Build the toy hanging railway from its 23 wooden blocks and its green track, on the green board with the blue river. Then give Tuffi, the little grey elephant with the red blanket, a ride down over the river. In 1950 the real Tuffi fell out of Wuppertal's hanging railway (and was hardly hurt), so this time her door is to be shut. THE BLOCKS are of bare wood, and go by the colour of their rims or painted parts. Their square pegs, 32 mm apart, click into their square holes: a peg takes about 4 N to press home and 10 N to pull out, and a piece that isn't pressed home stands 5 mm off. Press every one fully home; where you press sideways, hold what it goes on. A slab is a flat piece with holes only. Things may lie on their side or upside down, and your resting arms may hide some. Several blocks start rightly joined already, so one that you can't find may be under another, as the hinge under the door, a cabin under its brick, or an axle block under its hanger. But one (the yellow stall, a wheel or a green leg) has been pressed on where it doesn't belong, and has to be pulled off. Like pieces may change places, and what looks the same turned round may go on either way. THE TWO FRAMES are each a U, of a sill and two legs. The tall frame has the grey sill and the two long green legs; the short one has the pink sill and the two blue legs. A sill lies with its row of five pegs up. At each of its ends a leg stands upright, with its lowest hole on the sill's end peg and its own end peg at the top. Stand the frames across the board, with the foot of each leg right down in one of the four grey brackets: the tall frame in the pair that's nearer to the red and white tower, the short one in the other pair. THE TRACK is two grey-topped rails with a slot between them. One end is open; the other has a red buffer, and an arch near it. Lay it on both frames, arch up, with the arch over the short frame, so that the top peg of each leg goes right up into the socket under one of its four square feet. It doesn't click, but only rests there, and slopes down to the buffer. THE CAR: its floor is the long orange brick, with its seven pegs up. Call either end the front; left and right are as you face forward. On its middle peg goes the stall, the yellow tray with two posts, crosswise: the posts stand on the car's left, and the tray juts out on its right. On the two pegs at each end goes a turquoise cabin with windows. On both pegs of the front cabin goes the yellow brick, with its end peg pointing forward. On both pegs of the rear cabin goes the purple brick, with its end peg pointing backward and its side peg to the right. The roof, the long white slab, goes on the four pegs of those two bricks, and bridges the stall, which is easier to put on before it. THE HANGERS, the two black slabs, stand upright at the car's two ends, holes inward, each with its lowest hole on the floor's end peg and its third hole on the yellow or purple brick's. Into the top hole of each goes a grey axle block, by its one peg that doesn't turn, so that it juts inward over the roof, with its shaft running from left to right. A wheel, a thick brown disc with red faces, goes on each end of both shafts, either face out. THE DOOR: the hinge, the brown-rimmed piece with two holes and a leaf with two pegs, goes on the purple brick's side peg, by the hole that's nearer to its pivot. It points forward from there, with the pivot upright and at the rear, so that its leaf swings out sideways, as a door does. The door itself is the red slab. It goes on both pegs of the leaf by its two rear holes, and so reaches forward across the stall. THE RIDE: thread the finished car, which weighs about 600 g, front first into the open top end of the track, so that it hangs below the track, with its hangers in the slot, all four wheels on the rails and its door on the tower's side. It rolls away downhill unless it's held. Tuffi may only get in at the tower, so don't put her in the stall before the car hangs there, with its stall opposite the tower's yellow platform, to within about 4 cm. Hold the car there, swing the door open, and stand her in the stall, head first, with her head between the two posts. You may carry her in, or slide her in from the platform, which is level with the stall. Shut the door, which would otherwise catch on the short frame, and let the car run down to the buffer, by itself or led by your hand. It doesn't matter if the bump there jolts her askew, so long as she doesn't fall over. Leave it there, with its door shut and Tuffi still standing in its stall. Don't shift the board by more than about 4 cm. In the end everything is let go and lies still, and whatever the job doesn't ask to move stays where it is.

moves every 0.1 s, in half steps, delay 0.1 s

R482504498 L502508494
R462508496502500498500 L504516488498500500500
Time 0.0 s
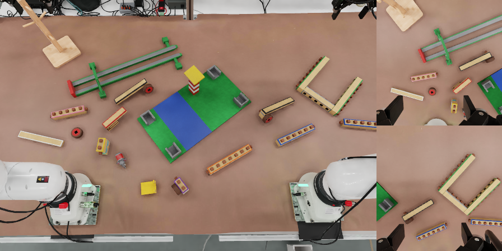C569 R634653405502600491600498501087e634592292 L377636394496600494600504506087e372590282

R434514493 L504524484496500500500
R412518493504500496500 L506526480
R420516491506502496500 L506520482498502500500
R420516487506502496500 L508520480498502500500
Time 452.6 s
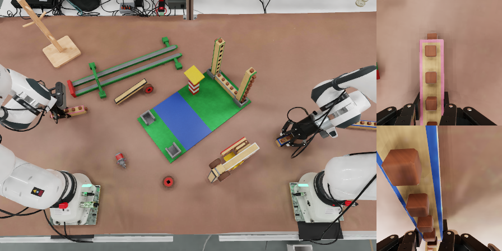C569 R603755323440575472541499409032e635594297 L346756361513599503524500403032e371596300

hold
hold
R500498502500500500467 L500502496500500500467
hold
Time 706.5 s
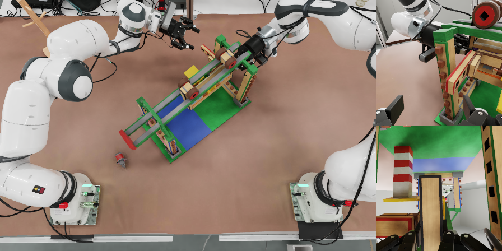C569 R538707392424525440563500422032e644630341 L507707430590535476471510405082e397646341

L413508439480498514485
L415514429476496518486
L423516429474494520486
L421520425470492522490
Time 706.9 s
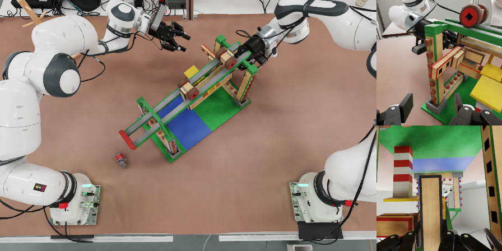C569 R538707392424525440563500422032e644630341 L495709425589537473472499404063e392637339

L419522423468492524491
L427520429472492522491
L425522429470492524500
L423524429468490524500
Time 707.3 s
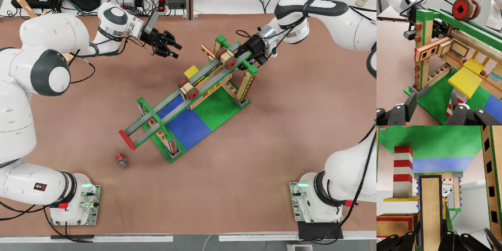C569 R538707392424525440563500422032e644630341 L485713417586541470475481405053e389629336

L435520439472492520500
L431522439470490522500
L427526437468488524500
L441520447474490520500
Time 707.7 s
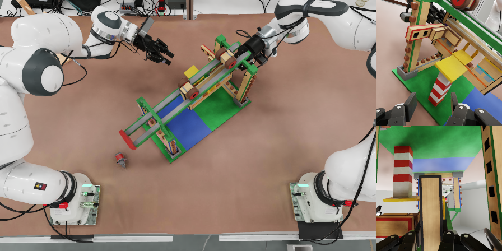C569 R538707392424525440563500422032e644630341 L476717409583545466482464408053e387624333

L437522445472488522500
L433526441470486526500
L444518451476490522500
L441520447474488522500
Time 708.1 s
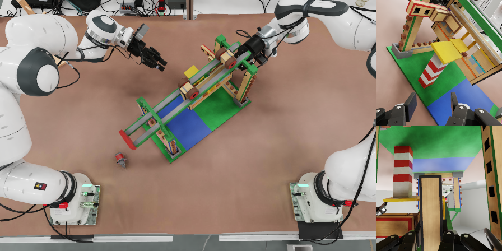C569 R538707392424525440563500422032e644630341 L468722403579548463491449414053e386621331

L437522445470486524500
L427526437466484530500
L421528433464482532500
L421522431464482532500
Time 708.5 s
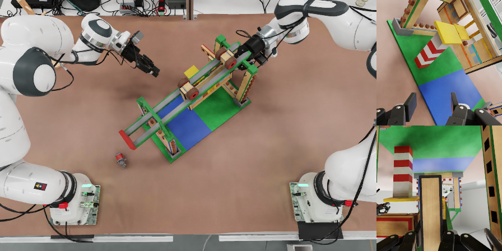C569 R538707392424525440563500422032e644630341 L459727397576552460503436423053e384619330

L423518429464480534500
L425514427464480534500
L425510427464480534500
L427508425466480534500
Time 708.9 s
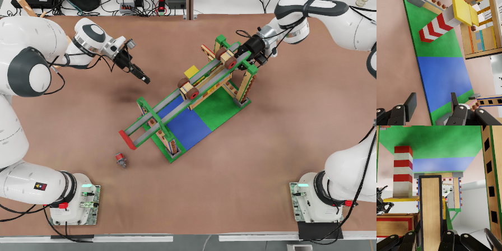C569 R538707392424525440563500422032e644630341 L448731389571555456521424439053e383616327

L429508425466480534500
L433506423466478534500
L435506421466478534500
L435504419468478534500
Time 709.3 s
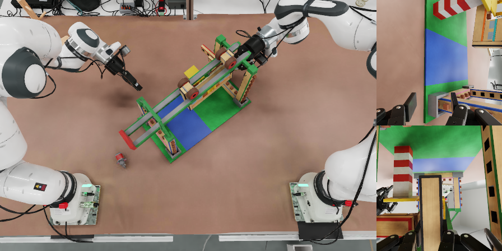C569 R538707392424525440563500422032e644630341 L437735379565558451542419460053e382612324

L437502417468478534500
L439498415468478534500
L441494415468478536500
L443492415470478536500
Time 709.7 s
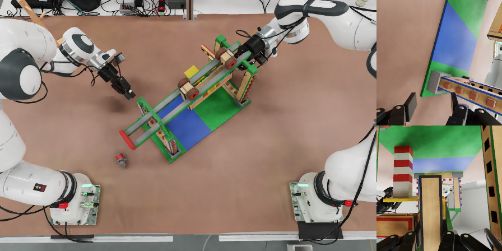C569 R538707392424525440563500422032e644630341 L429737371561559447557421477053e381610321

L445488413470478536500e485458448
L447486411470476534500e483458446
L447484411472476534500
L447484411472476534500
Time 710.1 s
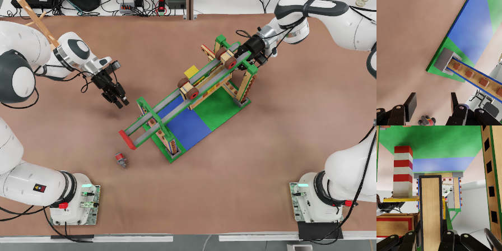C569 R538707392424525440563500422032e644630341 L420737359555560442574432499053e380606317

L449484411472476534500
L455488410472476536500
L461492406472476536500
L467496404474476536500
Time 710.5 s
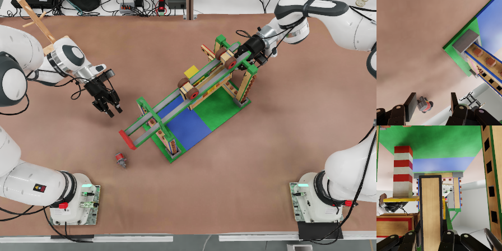C569 R538707392424525440563500422032e644630341 L413737349551560438583446516053e379603313

L471498404474478536500
L477502406474478536500
L481506410476478538500
L489510412478478538500
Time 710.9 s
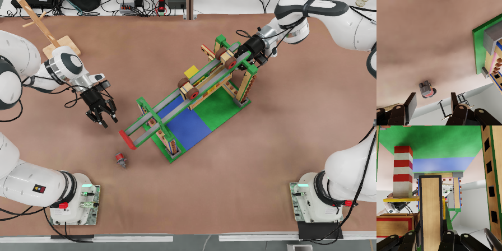C569 R538707392424525440563500422032e644630341 L409738336547558433588466533053e379601310

L495514414478480538500
L503518418480482536500
L505518424484484530500
L505514444492488522500
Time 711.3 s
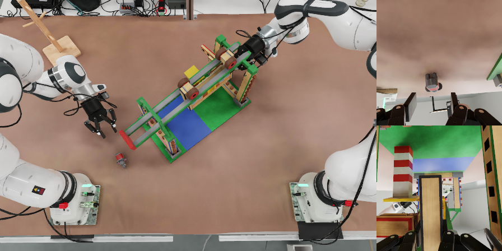C569 R538707392424525440563500422032e644630341 L409740325543556429589489544053e380600309

L506516454496490516500
L508516462500492510500
L510516466502492508500
L514516468502494506500
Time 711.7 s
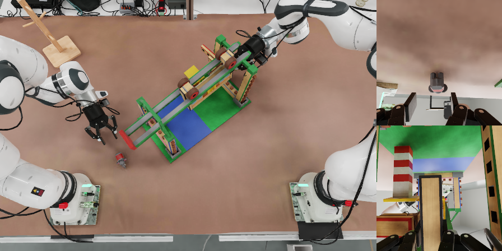C569 R538707392424525440563500422032e644630341 L409743319540556427588499547053e381600308

L514512474502494504500
L518512478504494502500
L520514480504492500500
L522514478504492500500
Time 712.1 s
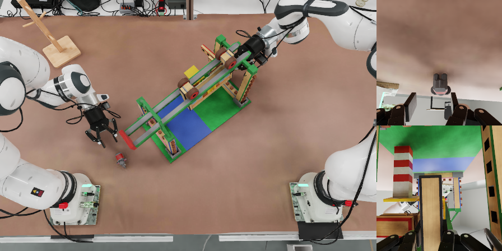C569 R538707392424525440563500422032e644630341 L409744316538556427588501547053e382600308

L522516478504492498500
L520514480504494498500
L518512486504494498500
L516510490504494498500
